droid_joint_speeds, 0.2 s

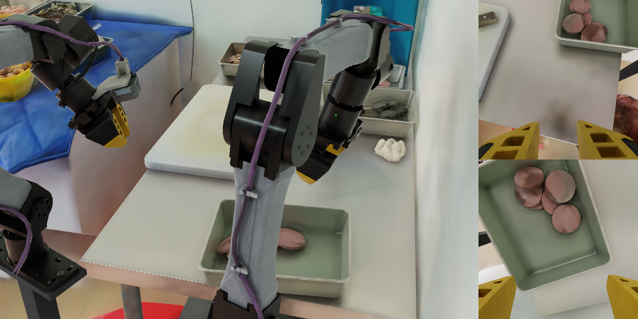R joints 2 101 97 -89 -15 -94, 308 -176 194, -4 27 -96, 100 10 -2, 70. L joints 7 53 53 -69 34 55, 194 162 198, 37 -52 -77, -81 -58 0, 26. Camera -421 -526 687, 70 49 -52, 57 -82 0

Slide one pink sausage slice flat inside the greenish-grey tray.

[0.00, -0.02, -0.03, 0.03, 0.01, 0.01, 0.25, 0.00, 0.00, 0.00, 0.00, 0.00, 0.00, 0.74]
